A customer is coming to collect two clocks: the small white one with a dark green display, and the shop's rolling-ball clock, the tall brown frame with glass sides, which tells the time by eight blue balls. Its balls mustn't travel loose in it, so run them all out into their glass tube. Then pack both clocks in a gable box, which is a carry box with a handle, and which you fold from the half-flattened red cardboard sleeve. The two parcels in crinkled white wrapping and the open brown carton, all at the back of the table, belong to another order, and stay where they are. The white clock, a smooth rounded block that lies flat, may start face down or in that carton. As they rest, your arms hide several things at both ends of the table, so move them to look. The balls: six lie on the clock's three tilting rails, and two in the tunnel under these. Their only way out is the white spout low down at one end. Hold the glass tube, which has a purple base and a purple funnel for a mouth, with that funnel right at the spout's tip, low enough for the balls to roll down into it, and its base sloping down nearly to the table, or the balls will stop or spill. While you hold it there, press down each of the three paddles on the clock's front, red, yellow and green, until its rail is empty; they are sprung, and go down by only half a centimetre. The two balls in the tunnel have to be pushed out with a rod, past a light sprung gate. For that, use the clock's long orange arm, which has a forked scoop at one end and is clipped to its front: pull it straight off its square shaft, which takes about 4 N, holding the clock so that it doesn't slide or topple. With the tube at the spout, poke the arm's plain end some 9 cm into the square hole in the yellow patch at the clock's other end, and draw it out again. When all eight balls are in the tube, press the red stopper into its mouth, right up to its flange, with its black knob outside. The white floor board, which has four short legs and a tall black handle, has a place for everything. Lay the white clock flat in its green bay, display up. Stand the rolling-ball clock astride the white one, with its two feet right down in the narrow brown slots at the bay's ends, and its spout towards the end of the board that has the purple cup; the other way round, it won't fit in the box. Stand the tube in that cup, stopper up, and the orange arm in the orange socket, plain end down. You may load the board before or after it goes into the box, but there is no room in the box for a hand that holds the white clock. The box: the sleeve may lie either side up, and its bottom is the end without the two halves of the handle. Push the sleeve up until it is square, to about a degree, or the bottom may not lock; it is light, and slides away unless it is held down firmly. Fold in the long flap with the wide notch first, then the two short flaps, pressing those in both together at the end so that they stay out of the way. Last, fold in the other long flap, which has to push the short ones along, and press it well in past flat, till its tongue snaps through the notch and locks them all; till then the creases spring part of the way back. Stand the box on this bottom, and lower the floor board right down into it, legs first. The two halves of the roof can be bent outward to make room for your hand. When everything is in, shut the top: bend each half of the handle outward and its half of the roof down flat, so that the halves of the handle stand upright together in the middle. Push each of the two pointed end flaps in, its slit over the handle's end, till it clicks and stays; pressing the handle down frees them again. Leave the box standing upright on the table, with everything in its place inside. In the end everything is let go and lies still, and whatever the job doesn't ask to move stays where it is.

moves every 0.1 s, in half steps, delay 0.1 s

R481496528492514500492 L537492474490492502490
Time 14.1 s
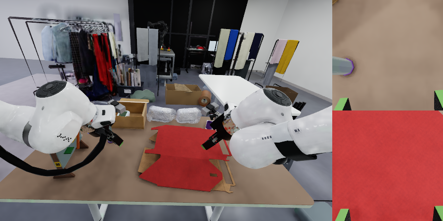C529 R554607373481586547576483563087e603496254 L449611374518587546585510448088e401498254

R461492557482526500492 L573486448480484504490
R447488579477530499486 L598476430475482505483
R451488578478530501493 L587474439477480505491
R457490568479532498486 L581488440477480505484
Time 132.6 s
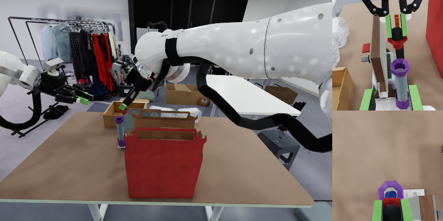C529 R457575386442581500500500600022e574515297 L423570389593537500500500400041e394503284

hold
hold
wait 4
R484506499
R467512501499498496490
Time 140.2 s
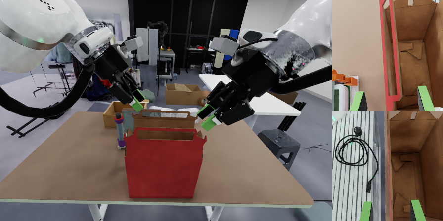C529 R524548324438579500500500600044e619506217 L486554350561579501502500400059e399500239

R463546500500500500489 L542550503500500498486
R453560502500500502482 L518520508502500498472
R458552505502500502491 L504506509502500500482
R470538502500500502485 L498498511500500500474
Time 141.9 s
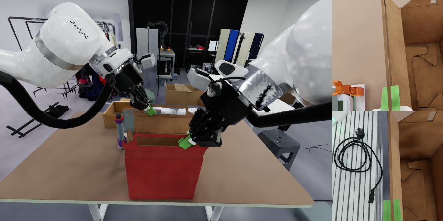C529 R513564318438578500499499600003e619506218 L492564359562579501502500400003e402498250

R500526471 L498522531
R501518484500502500515 L498514519500500500516
R499508496500502500515 L499504506500500498516
R500500502500500500514 L500496498502500498513
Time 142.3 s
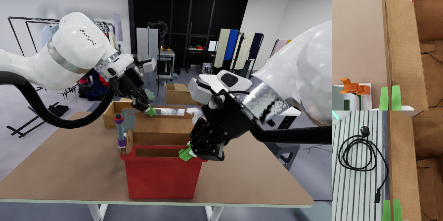C529 R513567313438578500499499600008e622508214 L492568364561579501502500400010e404498255

L500496498
hold
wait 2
R523470501498500500506 L477470499500500500506
R543442501500500500506 L455444499500500500506
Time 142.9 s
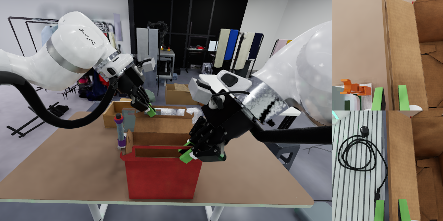C529 R514567313438578500499499600018e622508214 L492567364562579502502500400019e403498254

R559424500500500500511 L438424497498502500512
R556432494500500498506 L442428496498502500507
R560460532 L469462507493486506505
R568474570 L487486515490470512500
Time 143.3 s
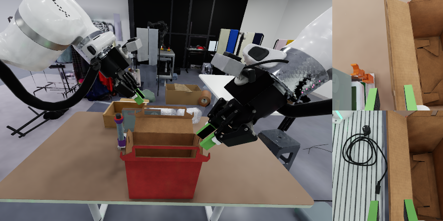C529 R525553314438578500499499600030e624511211 L481553364562578501503499400031e401498250

R570488590 L502500518489466515500
R565486586 L498496521488466513500
R558482572 L492492522488466513500
R554484564 L494494522488466513500
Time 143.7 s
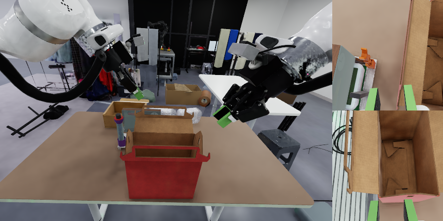C529 R539550331438578500499499600030e622506218 L480552367554584509528492404030e402498249

R535492542 L498494519488466513500
R519494525 L494494522488466513500
R505498505 L494494522489466515500
L498494519487466515500
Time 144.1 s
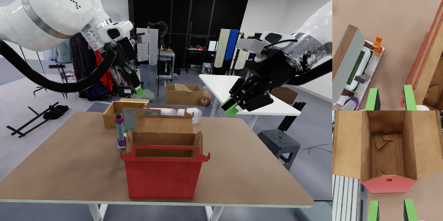C529 R545548339438578500499499600030e621503224 L479551371544589514551488415030e404498251

L496494519486466513500
L492494522488466513500
L494494522488466513500
L496492519488466513500
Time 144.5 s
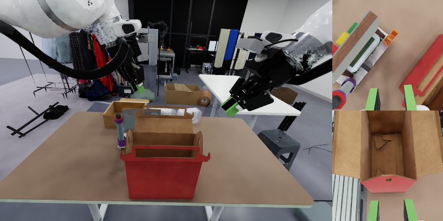C529 R545548339438579500499499600030e621503224 L479550375532593515572486432030e407498257

L496492519486466513500
L494494520486466513500
L496508519488466513500
L496522521488466513500
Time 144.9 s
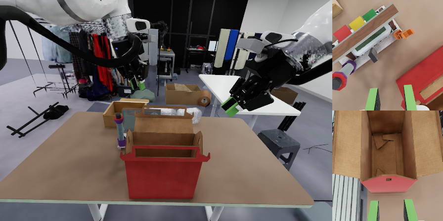C529 R545548339438579500499499600030e621503224 L478549379521597513588487454030e409499264

L494548520488466513500
L496562519486466513500
L496586519488466513507
L496598519488466513507
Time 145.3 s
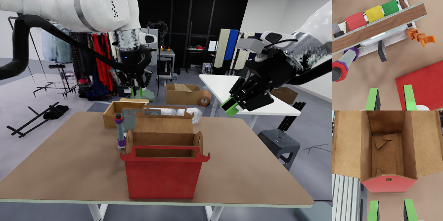C529 R545548339438579500499499600030e621503224 L477560382510599507597492478031e411500273

L498596519490470512508
L497586517492472512500
L499552513495482507500
L498530509497490505500
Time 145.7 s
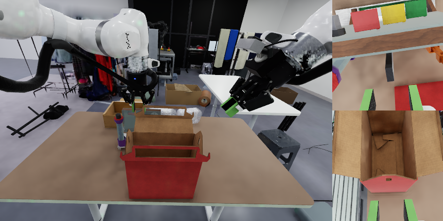C529 R545548339438579500499499600030e621503224 L476579385501600501600499499041e413503282

L497506505
hold
hold
hold
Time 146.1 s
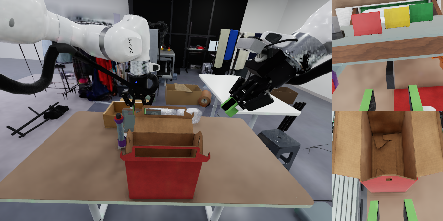C529 R545548339438579500499499600030e621503224 L476581386500600500600500502041e414504284

hold
hold
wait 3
L498534500500500500491
L498570500500500500491
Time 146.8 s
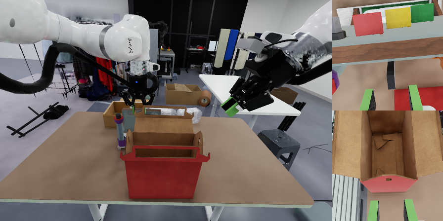C529 R545548339438579500499499600030e621503224 L476582386499600500600501502039e414504284

L498590502502500498489
L500582502
L498566500502500500493
L500566498
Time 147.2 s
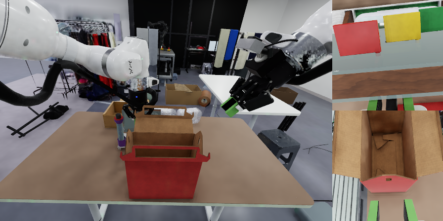C529 R545548339438579500499499600030e621503224 L475598386500600500600500502026e414505286

L502548502
L500528502
L498508500
L500510498
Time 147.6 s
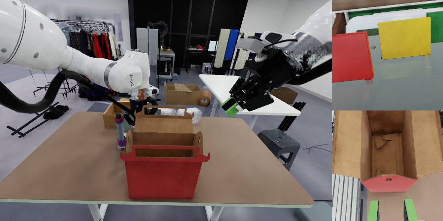C529 R545548339438579500499499600030e621503224 L476606386499600500600501502025e415506289

L500510500
L500508500
L498502502502500500476
L498502500500500500476
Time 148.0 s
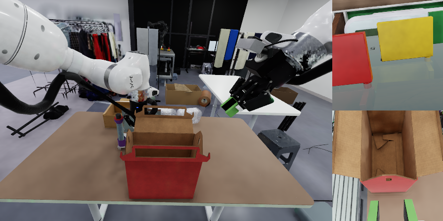C529 R545548339438579500499499600030e621503224 L476608386499600500600501502023e415506289

L500502500500500500480
L500502498500500500489
L500502500500500500490
L500502500500500500490
L500496500
L500492500
L500482500
L500474500
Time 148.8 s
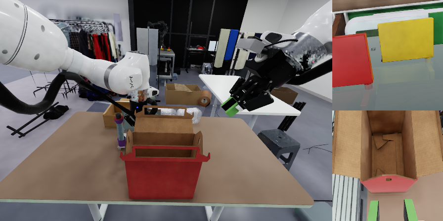C529 R545548339438579500499499600030e621503224 L476608386499600500600501502011e415506289

L500466500
L500464502
L502444500
L502426502
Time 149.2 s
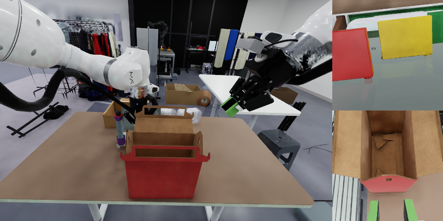C529 R545548339438579500499499600030e621503224 L475603386499600500600501502011e414505287

L504402497
L503396493
L504394491
L506390491
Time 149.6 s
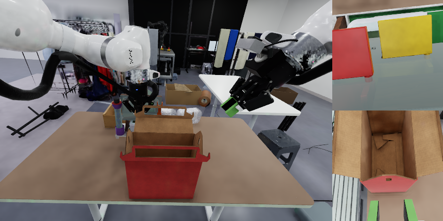C529 R545548339438579500499499600030e621503224 L476586385499600500600501502011e414504284

L506388491
L506388491
L506390491
L506390491
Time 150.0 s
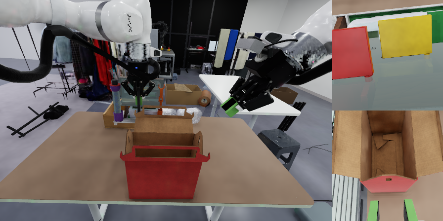C529 R545548339438579500499499600030e621503224 L477565383499600500600501502011e414503282

L508390490
L509390492
L507392492
L506392491
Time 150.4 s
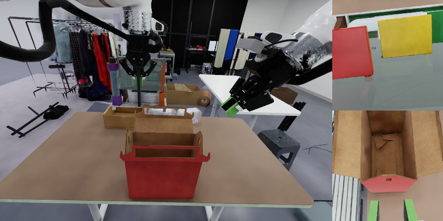C529 R545548339438579500499499600030e621503224 L478545381499600500600501502011e416504284

L512410479
L518426468
L528456449
L533472436
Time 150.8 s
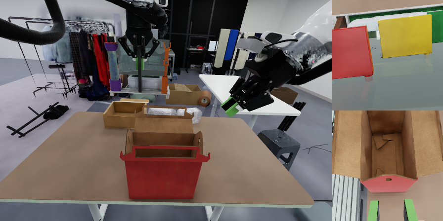C529 R545548339438579500499499600030e621503224 L481529375499600499600501502011e419507288

L537490425
L538494420
L537496423
L537496425
